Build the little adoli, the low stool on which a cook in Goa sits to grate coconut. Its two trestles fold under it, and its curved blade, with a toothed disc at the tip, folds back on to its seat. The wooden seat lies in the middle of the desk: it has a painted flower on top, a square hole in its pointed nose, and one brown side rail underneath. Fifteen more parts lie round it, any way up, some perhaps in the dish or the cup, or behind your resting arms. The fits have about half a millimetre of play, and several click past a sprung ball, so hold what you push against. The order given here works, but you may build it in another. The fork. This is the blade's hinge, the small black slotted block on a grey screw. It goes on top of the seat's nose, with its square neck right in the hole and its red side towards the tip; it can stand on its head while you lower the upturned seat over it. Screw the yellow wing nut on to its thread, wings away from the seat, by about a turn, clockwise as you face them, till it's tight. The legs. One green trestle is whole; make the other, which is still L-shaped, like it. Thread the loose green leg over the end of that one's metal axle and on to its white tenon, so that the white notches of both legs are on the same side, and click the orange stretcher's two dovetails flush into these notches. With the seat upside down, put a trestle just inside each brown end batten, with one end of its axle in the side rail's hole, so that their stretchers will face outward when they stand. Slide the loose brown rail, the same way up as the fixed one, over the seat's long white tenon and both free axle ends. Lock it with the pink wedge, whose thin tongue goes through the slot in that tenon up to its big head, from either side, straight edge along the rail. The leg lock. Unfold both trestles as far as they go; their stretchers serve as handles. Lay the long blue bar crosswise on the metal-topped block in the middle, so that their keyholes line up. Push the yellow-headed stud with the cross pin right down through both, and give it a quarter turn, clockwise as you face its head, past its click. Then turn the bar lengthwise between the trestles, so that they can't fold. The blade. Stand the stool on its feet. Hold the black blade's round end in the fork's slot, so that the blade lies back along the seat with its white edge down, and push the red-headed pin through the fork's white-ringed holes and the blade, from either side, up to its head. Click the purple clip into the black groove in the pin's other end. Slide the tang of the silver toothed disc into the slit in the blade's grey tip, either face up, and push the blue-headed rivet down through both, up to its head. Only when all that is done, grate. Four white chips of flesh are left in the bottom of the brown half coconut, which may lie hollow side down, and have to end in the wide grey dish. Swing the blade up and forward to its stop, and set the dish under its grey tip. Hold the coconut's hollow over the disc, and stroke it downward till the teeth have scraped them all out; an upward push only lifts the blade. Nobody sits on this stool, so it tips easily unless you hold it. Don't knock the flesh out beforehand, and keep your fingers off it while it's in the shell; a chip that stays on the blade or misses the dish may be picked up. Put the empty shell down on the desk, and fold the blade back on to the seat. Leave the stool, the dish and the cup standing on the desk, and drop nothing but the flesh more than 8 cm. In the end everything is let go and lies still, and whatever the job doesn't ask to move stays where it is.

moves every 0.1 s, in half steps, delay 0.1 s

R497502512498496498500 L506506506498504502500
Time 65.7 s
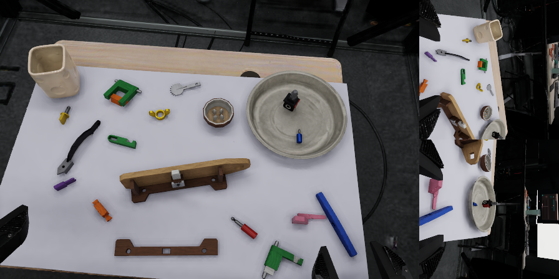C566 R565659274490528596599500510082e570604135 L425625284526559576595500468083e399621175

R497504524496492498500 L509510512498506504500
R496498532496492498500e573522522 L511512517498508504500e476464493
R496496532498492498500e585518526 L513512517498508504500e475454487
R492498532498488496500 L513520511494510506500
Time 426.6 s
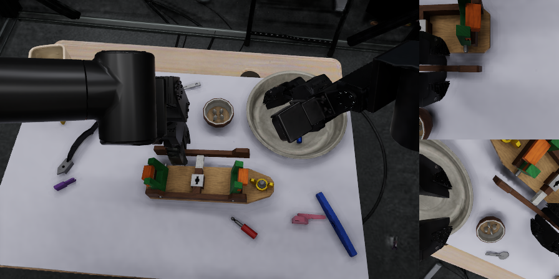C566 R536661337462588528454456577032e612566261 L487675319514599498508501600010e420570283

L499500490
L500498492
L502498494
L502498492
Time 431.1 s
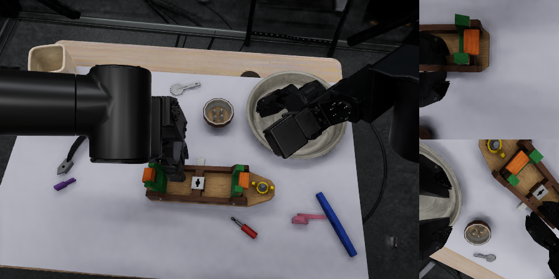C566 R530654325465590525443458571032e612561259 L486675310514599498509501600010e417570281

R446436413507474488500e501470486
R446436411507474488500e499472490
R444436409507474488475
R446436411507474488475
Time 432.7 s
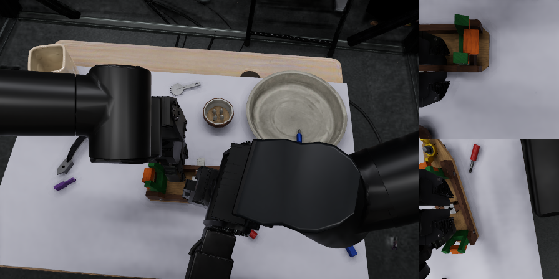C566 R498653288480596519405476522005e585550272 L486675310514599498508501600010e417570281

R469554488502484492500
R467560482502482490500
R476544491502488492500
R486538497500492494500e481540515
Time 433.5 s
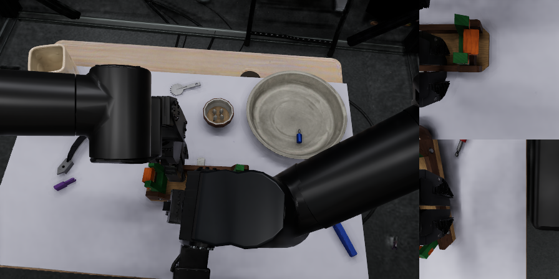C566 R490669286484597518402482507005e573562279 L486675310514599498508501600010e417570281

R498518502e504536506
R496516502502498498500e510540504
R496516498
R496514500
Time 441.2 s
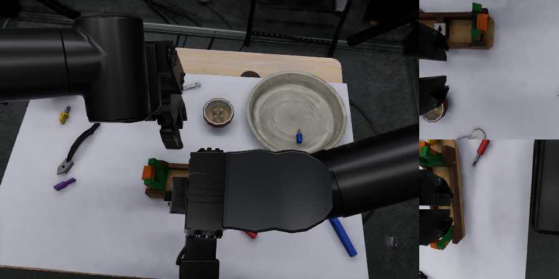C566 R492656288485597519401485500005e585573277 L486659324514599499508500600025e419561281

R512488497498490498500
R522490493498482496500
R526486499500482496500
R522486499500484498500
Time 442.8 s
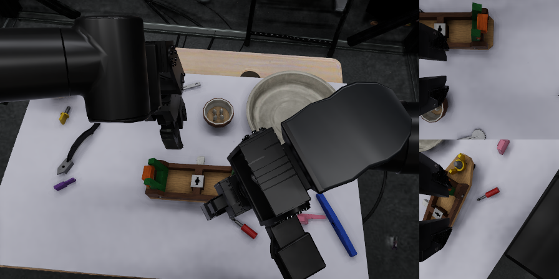C566 R512652285486599509414493450034e599567270 L486659324514599499508500600025e419561281

R522500501500484496500
R526500497498480496500
R530500500498478496500
R524500499500484498500
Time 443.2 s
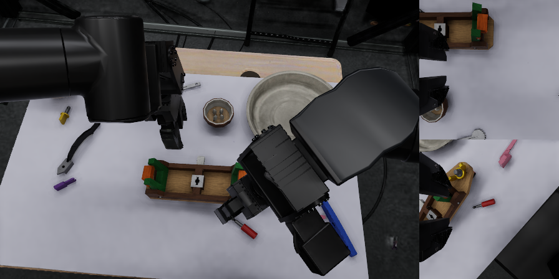C566 R516652285488599507420495440034e600566269 L486659324514599499508500600025e419561281

R522498499500484498500
R526498497498480496500
R528498499498478496500
R522498499500484498500
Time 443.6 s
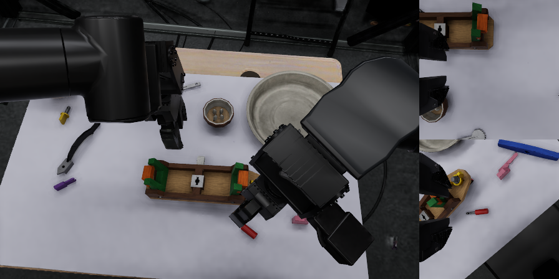C566 R522652285489599505429496430034e601565269 L486659324514599499508500600025e419561281

R522498497500484498500
R526500495498480496500
R528500497498478496500e504516500
R520500497498482498500e504516500
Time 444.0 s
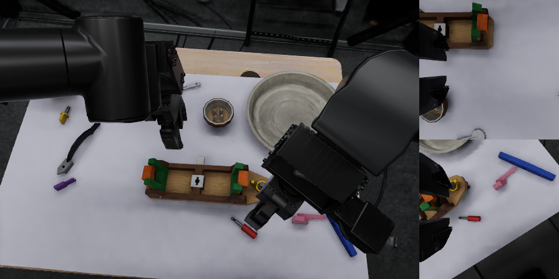C566 R528652285491600504439498420034e602565268 L486659324514599499508500600025e419561281

R518500495498482498500
R524500497498480498500
R528500495498480498500
R522500495498484498500
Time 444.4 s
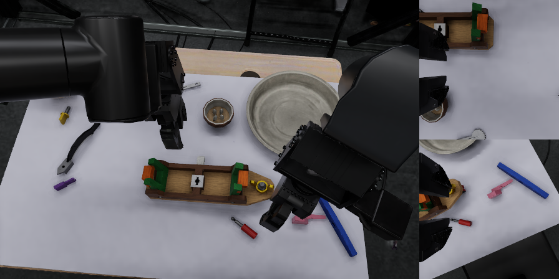C566 R533652285493600502451498413034e603568268 L486659324514599499508500600025e419561281

R520500495498482498500
R524500495498480496500e504498498
R526498495498478496500e506498496
R522496495500482498500
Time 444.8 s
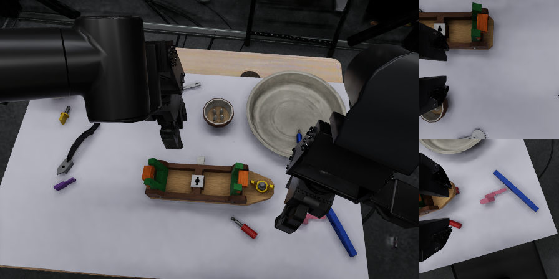C566 R538652284496600500463499407034e604570267 L486659324514599499508500600025e419561281

R520502495500482498500
R522508493498480498500
R524506491498478496500
R522502491498480496500
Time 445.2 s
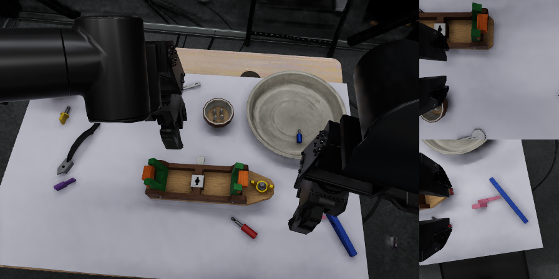C566 R543653284497600500476499403034e606570266 L486659324514599499508500600025e419561281

R520510491498484498500
R520520493500486498500
R519524489498484498500e513492487
R517524487496486498500e511476489
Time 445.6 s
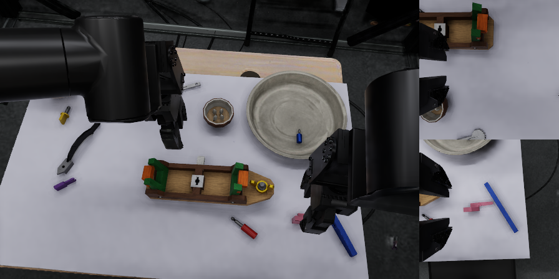C566 R547655284499600500487500401034e609569263 L486659324514599499508500600025e419561281

R514516491498490496500
R508516494
R502518496
R500520494e494480500
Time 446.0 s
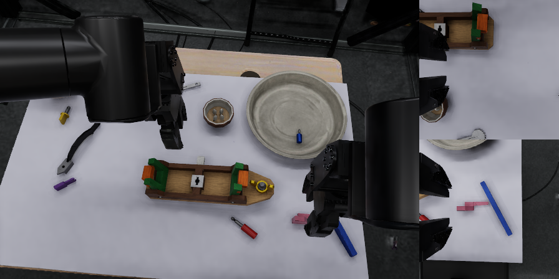C566 R549659284500600499493499400034e610566262 L486659324514599499508500600025e419561281

R500520496e492472500
R506516500
R504516498
R500514498
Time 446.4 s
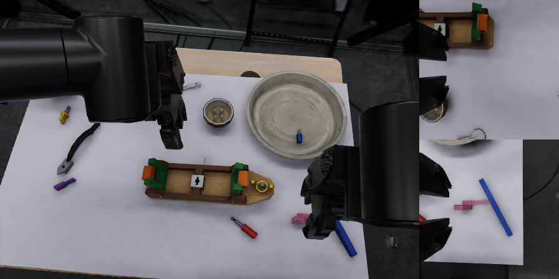C566 R549662283500600499493499400034e610564262 L486659324514599499508500600025e419561281

R500514498e492478502
R500512498e490472501
R506508500
R504508498
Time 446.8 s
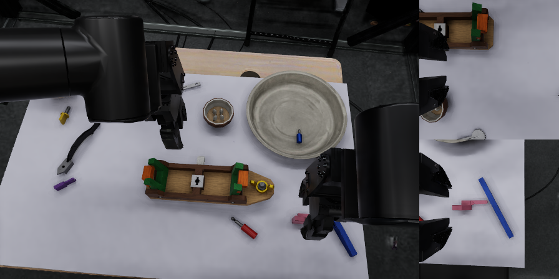C566 R549665283500600499493499400034e609562262 L486659324514599499508500600025e419561281

R500510498
R500510498
R500510496e492486502
R500510498e492484502
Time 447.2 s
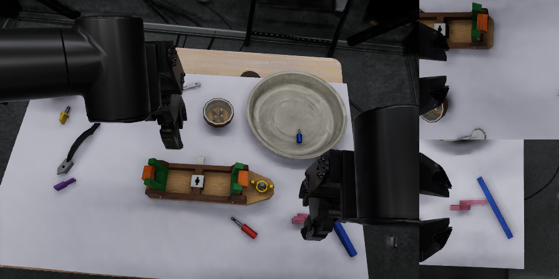C566 R549666283500600499493499400034e608562263 L486659324514599499508500600025e419561281

R504508500500498498500
R502508500
R500508496
R500510496
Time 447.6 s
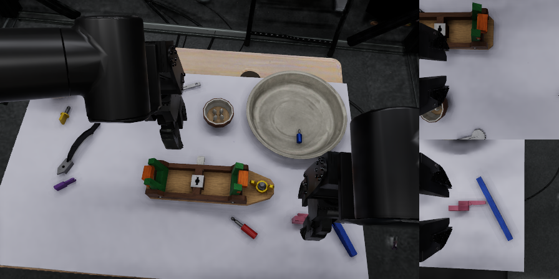C566 R549668283501600499494499400034e607560263 L486659324514599499508500600025e419561281

R500510496
R500506498
hold
hold
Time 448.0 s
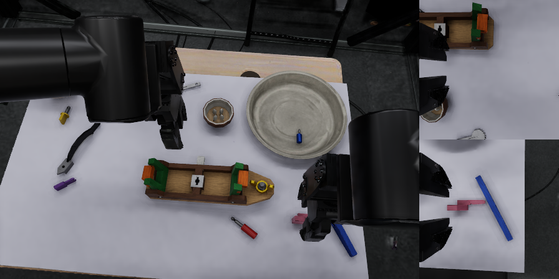C566 R550669283501600499494499400034e607561263 L486659324514599499508500600025e419561281

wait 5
R500514498500500500492
R500526500500502500492
R502528500498502500493
R502520500
R502516500
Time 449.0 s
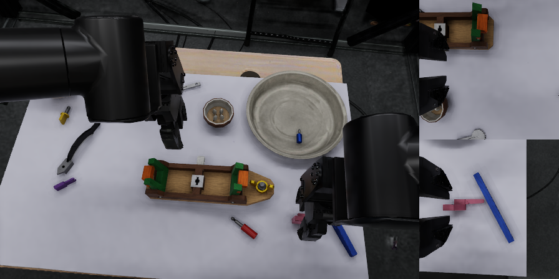C566 R550673283501600498493498400027e607564265 L486659324514599499508500600025e419561281

R500514500
R500514500
R500516500
R502516502
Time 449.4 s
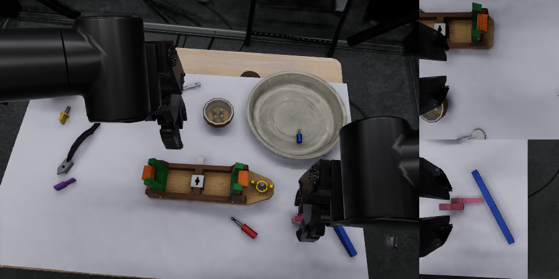C566 R550676283501600498493498400026e606565265 L486659324514599499508500600025e419561281

R502510502
R500502500
hold
hold
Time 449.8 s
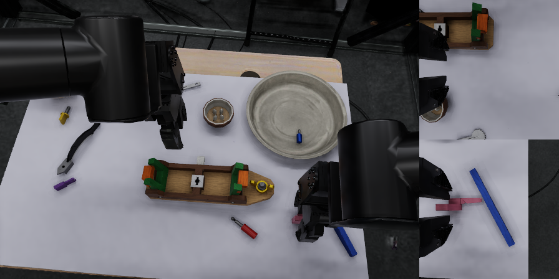C566 R550678283501600498493498400026e606566265 L486659324514599499508500600025e419561281

hold
R500500500502500500474
R500500500502500500474
R500500498500500500482
R500500500498500500491
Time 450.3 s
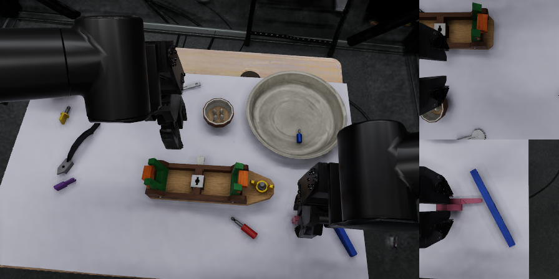C566 R550678283501600499493499400010e606566265 L486659324514599499508500600025e419561281

R500500500500500500491
R500500502502500500491
hold
hold
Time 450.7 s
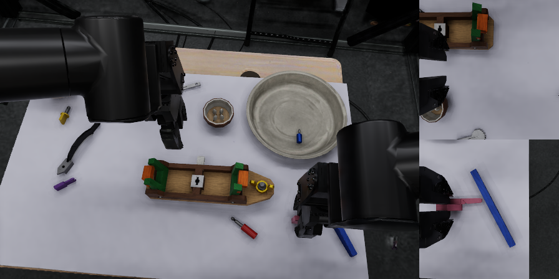C566 R550678283501600499493499400010e606566266 L486659324514599499508500600025e419561281

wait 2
R494476498498510500491
R488454497500520500491
R477458511504530500491
R471476511504536500491
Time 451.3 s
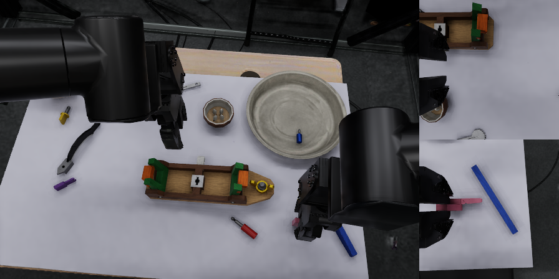C566 R547672281501600498480498402010e605565266 L486659324514599499508500600025e419561281

R472488509502540500491
R472490507502540500491
R476490507502540498491
R476492507502540498491
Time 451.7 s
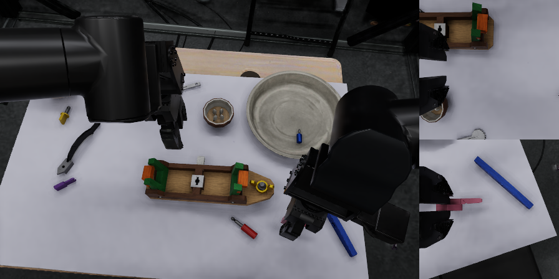C566 R542670281500600498455498411010e602563268 L486659324514599499508500600025e419561281

R476494505502540498491
R476496503502538498491
R476496503502538498491
R476496501502540500491
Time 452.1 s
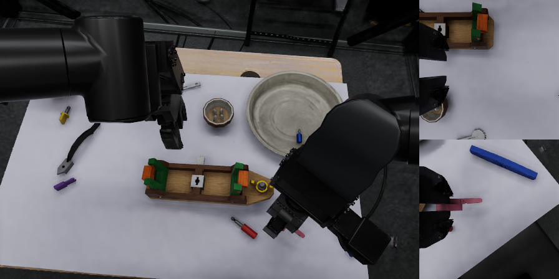C566 R535668281500600498429499430010e599561269 L486659324514599499508500600025e419561281

R476498501502538500491e504510500
R476500499500538500491e504514502
R472502495500540500491
R472500497500540500491
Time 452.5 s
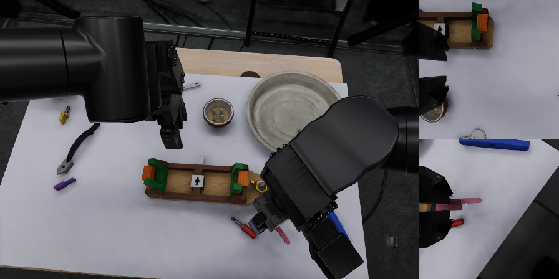C566 R530668281500600499413499450011e600562269 L486659324514599499508500600025e419561281

R472502495500538500491
R472502497500538500491
R470500493500538500491
R470500494500538500491e496524508
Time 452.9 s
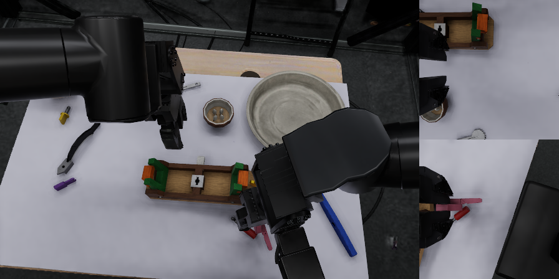C566 R525668280500600499402499478011e599564270 L486659324514599499508500600025e419561281

R470502494500538500491e494528510
R468502492500538500491
R470500493502538500491
R470500494502538500491
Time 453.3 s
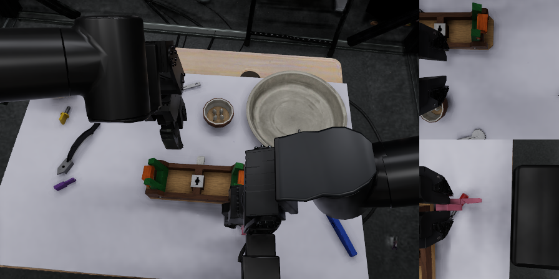C566 R519668279500600499400500507011e597568272 L486659324514599499508500600025e419561281

R470502494500538500491
R468502494500538500491
R470502494500538500491e471536517
R468502494500538500491e469540516
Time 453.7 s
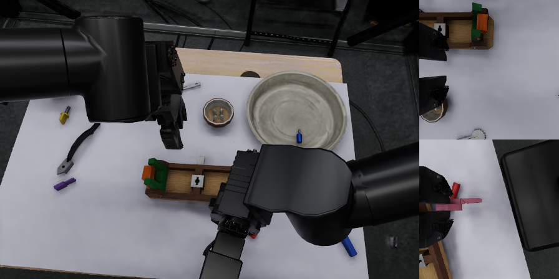C566 R513668279500600500406500535011e591572275 L486659324514599499508500600025e419561281

R468504492500538502491
R466502492500538502491
R468502494500538500491
R466502496502538500491
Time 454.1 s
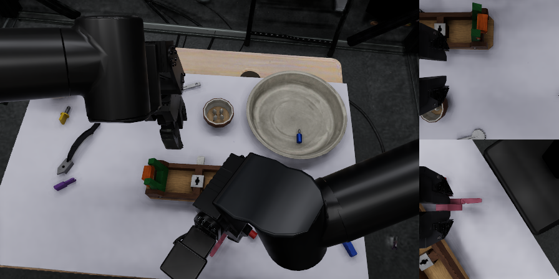C566 R507669277501600499422501563011e583580278 L486659324514599499508500600025e419561281

R474510499502530500491
R480518497500520502491
R490514499500512502491
R496512500
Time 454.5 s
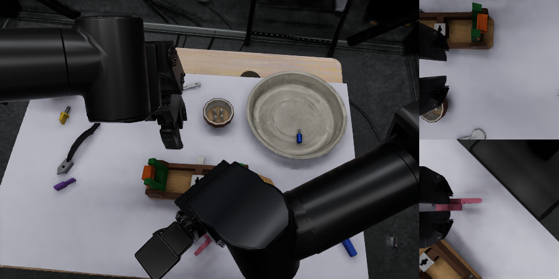C566 R503672277500600500434500575011e577586279 L486659324514599499508500600025e419561281

R498514502
R500516502
R498516502
R498516502
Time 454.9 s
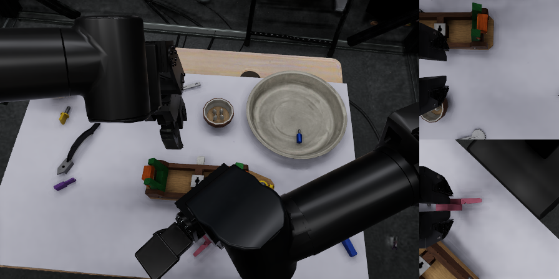C566 R503674277500600500434500575011e577588279 L486659324514599499508500600025e419561281

R500514502
R500508502
R500502504
R498500504
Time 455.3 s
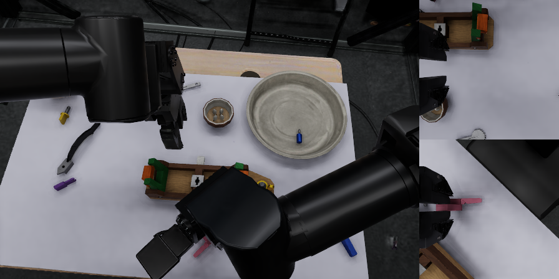C566 R503676276500600499434500575011e576589279 L486659324514599499508500600025e419561281

R498500504
R498500504
R500500504
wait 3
R500504502
R500508502
R500512500
R500512500502500498491
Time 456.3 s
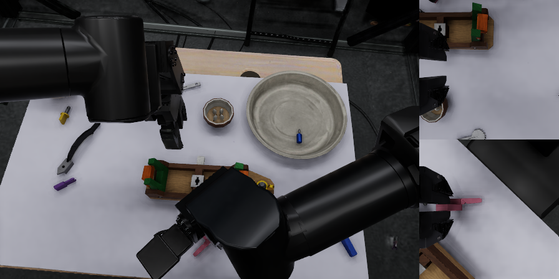C566 R503677277500600500434500575011e576590279 L486659324514599499508500600025e419561281

R500506500
R500502500
hold
hold
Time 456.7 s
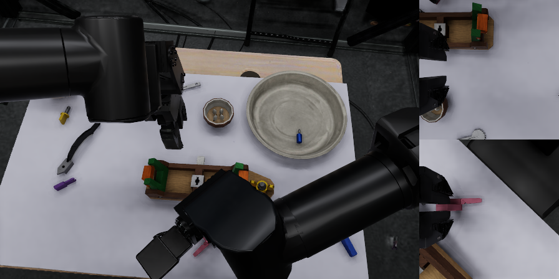C566 R503678277500600501434499575011e575590279 L486659324514599499508500600025e419561281

R500502500500500500516
R500502500500500500516
R500500500500500500513
R498500500500500500506
hold
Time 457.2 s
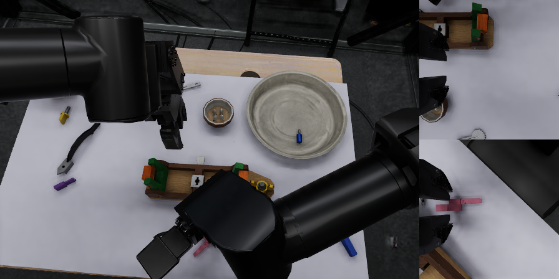C566 R503678277500600501434500575025e575590279 L486659324514599499508500600025e419561281

hold
hold
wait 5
R500498500500500500475
R500498500500500500475
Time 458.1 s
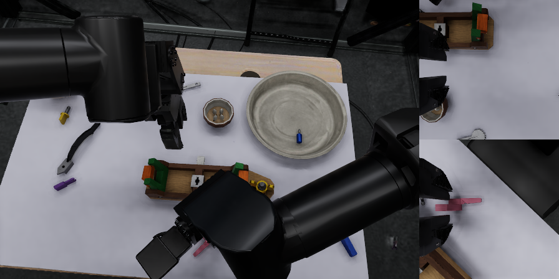C566 R503678277500600501434500575022e575590279 L486659324514599499508500600025e419561281

R500500500500500500483
R500500500500500500491
R500500500500500500491
R500500500500500500491
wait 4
R498492498500518500491
R494486496500534500491
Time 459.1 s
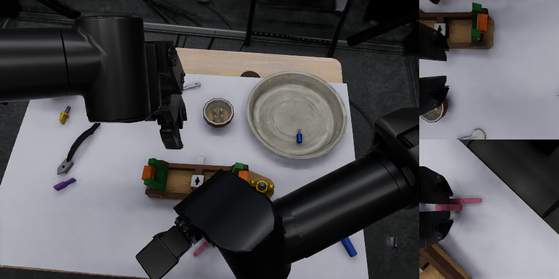C566 R503678277501600501436500577011e575591279 L486659324514599499508500600025e419561281

R490488494498526502491
R492496494498516502491
R498500498500516500491
R496500496500516500491
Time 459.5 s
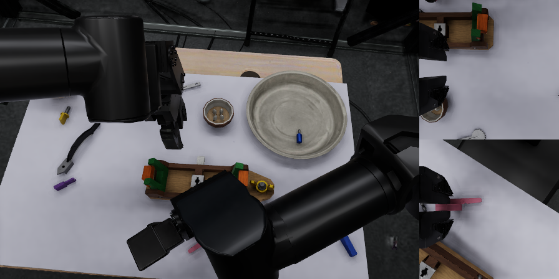C566 R502676277501600501451500587011e571594279 L486659324514599499508500600025e419561281

R496498496500516500491
R494494504502518500491
R492488510504522500491e467442512
R492488510504526500491e472454509
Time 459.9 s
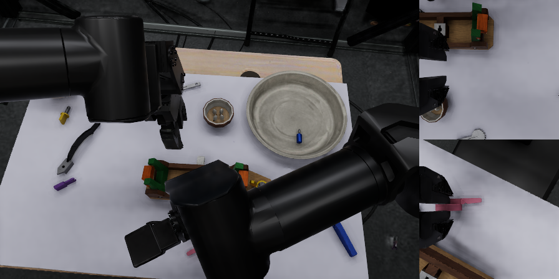C566 R502678274502600499460501592011e567591280 L486659324514599499508500600025e419561281

R490490509504526502491
R490494509502524502491
R494498506500520500491
R496500504500520500491e490488501
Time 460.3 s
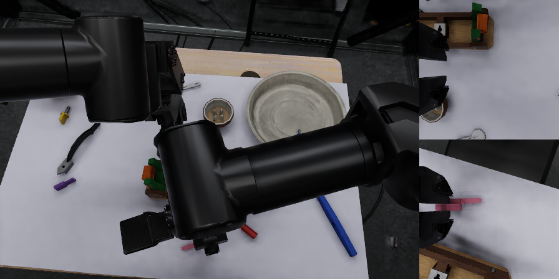C566 R501676275501600500475500597011e563586281 L486659324514599499508500600025e419561281

R496500504500518500491e492482502
R498500508502516500491
R500500504502516500491
R500500502500516498491e492462502
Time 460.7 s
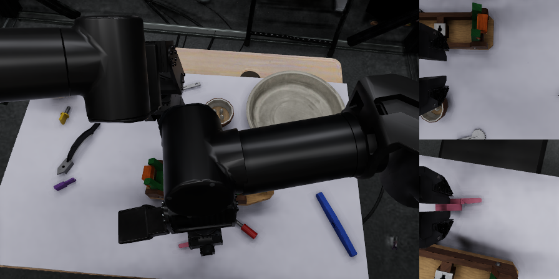C566 R500676274501600500489500599011e561583281 L486659324514599499508500600025e419561281

R498504502500520498491e488450501
R500506508504526498491
R504510508502522498491
R502510506502514500491
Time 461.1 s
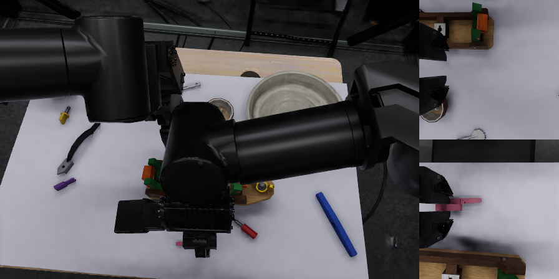C566 R499677274501600500503500600011e560578281 L486659324514599499508500600025e419561281

R500506502500506500491
hold
hold
hold
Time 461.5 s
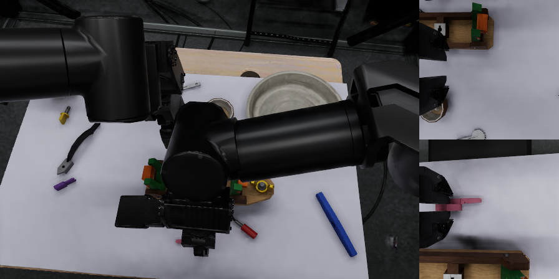C566 R499678274501600499507500600011e560578281 L486659324514599499508500600025e419561281

hold
R502502502502500500516
R502502502502500500516
R502500500500500500513
R500498500500500500506
